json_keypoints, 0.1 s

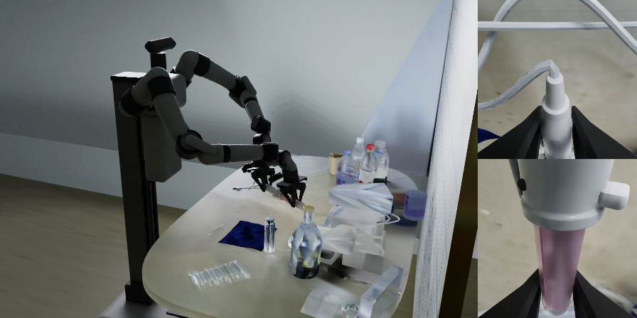R 552 -52 49, 22 -2 -98, 51 85 10, 27. L 413 36 53, 29 -19 -94, 54 84 0, 26. Camera 888 -1669 821, -31 89 -34, 95 33 0
{"right": {"points": [525.4, -50.3, 166.6, 539.5, -72.4, 47.1, 563.7, -32.2, 51.8]}, "left": {"points": [377.5, 58.2, 165.9, 425.0, 54.9, 53.4, 400.3, 16.1, 53.5]}}

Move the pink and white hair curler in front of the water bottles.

{"right": {"points": [541.3, -26.1, 165.6, 564.0, -37.0, 47.8, 574.1, -19.9, 49.9]}, "left": {"points": [395.4, 81.3, 164.6, 437.2, 66.8, 52.7, 426.4, 50.0, 52.6]}}
